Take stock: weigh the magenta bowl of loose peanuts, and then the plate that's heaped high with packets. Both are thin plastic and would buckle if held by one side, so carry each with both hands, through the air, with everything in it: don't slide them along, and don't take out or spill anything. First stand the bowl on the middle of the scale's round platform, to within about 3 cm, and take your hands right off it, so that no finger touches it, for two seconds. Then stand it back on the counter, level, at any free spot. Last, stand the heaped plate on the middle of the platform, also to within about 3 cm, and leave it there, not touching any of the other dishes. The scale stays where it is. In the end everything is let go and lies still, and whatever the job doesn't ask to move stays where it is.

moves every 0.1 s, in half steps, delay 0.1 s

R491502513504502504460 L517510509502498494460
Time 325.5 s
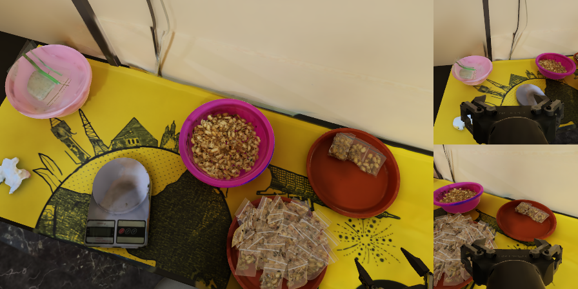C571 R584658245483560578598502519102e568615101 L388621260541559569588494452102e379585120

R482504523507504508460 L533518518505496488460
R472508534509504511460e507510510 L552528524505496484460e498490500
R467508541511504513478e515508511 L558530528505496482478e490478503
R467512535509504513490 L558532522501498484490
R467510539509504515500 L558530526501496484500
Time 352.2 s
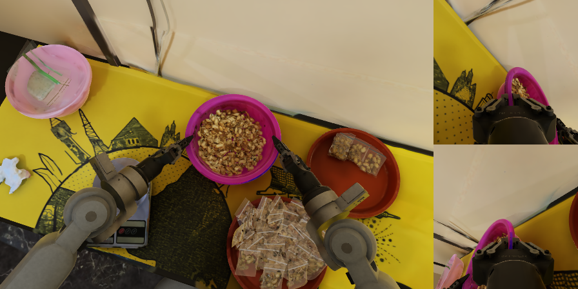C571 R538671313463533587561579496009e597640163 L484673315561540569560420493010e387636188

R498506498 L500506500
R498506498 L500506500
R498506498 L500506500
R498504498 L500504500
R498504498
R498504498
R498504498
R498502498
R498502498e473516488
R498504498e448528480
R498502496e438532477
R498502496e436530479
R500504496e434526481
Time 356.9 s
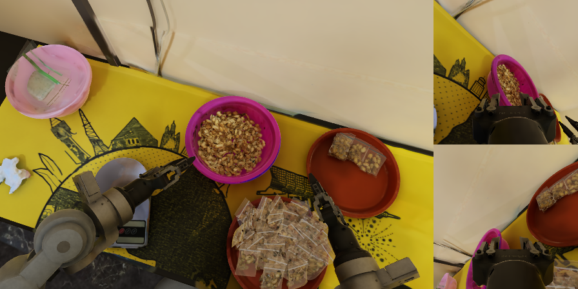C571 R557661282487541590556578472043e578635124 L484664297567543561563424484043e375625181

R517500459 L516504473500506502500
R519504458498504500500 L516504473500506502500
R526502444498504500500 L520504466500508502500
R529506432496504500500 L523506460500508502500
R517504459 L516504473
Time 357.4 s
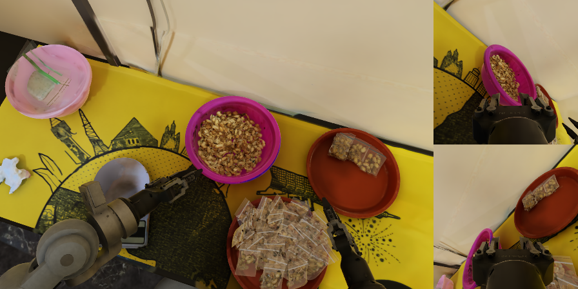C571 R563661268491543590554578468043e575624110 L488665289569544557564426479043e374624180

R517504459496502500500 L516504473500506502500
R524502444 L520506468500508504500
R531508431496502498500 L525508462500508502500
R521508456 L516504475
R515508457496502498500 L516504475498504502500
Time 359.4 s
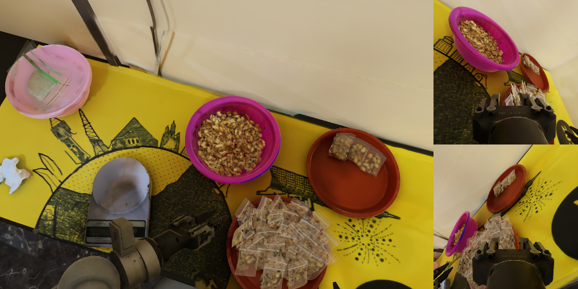C571 R567671225495553584556571458043e567580087 L504668265575550544565432467043e373623179

R487510491 L509500483
R491510493 L507500487
R493508492 L507502487500502500500
R494506494 L507502487
R494506494e512496501 L507502487
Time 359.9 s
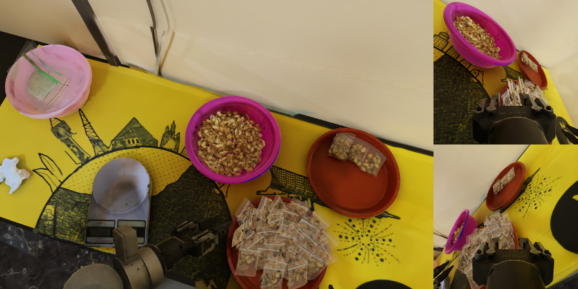C571 R565672224495554584556571458043e569579087 L505668261575550543565432465043e373622179

R494506494498500500500e514494503 L509500487
R493508492 L505500490
R496504496 L504500494
L502502496
hold
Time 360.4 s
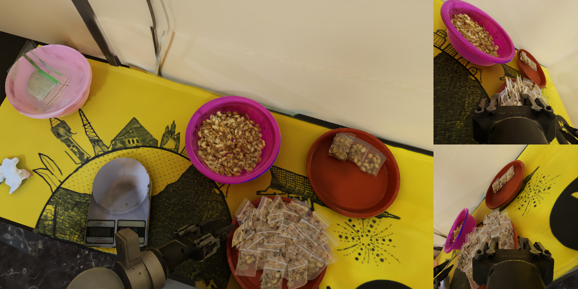C571 R564673223495554584556571457043e571579088 L506668260575550543565432465043e373623178

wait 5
R498516502500500500483 L504520500500502500480
R494532506500500500483 L506542500500502500480
R491540511500502500489 L504558500498500502487
R489536511 L506554500
R491528511 L506544500
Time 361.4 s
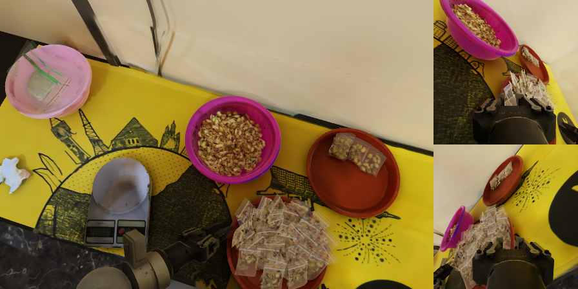C571 R562679224495554584556571457028e571584089 L508676259576550542564432465025e375625178

R496516506 L502526502
R494512506 L504520500
R492514507e509516507 L508520499
R494514506e511514507 L508522497e513514489
R494512504 L504518500e513512489
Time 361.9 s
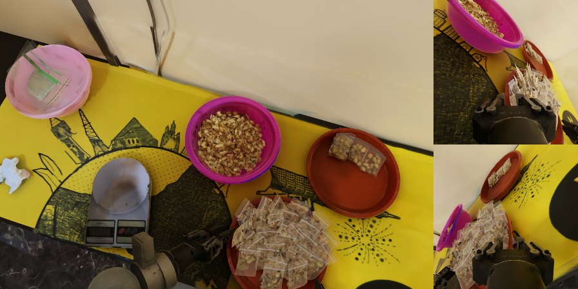C571 R560683226496554584556571457028e571590090 L510682258576550542564432465025e378628177

R496508504 L502514498
R498504502 L500510500
R498504502 L502510498
R496506504 L504510498
R496506504 L504512496
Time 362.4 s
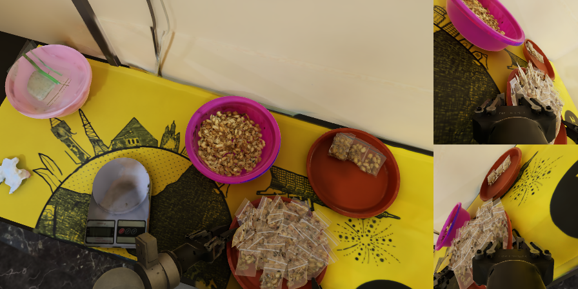C571 R559685227496554584556571457028e571592091 L511684258576550542565432465025e380630176

R496506504 L506512496
R498506502 L504510498
L502506498
hold
hold
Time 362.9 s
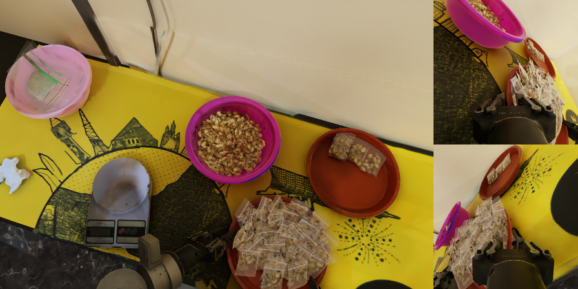C571 R559686227496554584555571457028e571593091 L512686257575550542565432465025e381630175

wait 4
R500500500500500500473 L500500500500500500476
R500500500500500500473 L500500500500500500476
R500500500500500500484 L500500500500500500486
R500500500500500500493 L498502500500500500491
R500500500500500500493 L498502500500500500491
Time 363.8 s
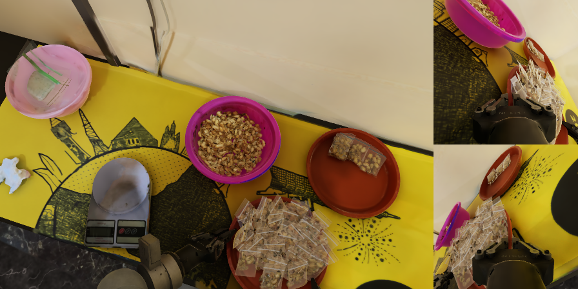C571 R559686227496554584555571457008e571593091 L512686257576550542564432465010e380630175

R500500500500500500493 L498500500500500500491
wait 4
R500488500 L498488500
R498476498 L498476500
R488458497500496498493 L485458493502496500491
R478446498502494498493 L471446488502494500491
R473452494502494500493 L467450486502494498491
R473462494502494500493 L469458488504494498491
